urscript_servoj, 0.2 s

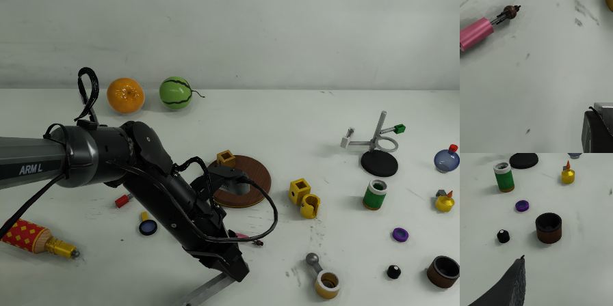R joints -2 2 2 -6 24 11, 170 -315 120, 91 -8 -41, -12 -99 -8, 97. L joints -25 116 -76 -44 57 51, 303 11 55, -19 -57 -80, -72 -47 50, 14. Camera 18 28 527, 74 -2 -67, -1 -100 1
servoj([-0.0340, 0.0406, 0.0380, -0.1127, 0.4249, 0.1981]) # right
rq_move(5) # right
servoj([-0.4350, 2.0171, -1.3205, -0.7687, 0.9927, 0.8988]) # left
rq_move(219) # left

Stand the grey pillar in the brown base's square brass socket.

servoj([-0.0057, 0.2014, -0.0322, -0.1458, 0.2835, 0.0981]) # right
rq_move(36) # right
servoj([-0.3954, 1.9933, -1.3535, -0.8609, 0.9787, 0.7579]) # left
rq_move(255) # left
